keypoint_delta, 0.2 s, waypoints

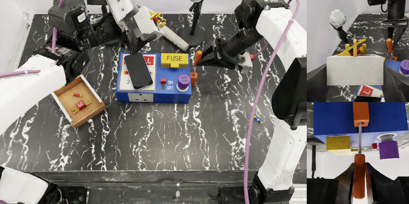R 159 575 418, -55 84 -6, -1 -8 -100, 17. L -16 410 419, 90 4 44, 41 32 -86, 72. Camera 717, 0 91 42, 100 0 0

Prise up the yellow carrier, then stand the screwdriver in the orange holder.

R500502500500499481500501514 L500500500483487535517513465
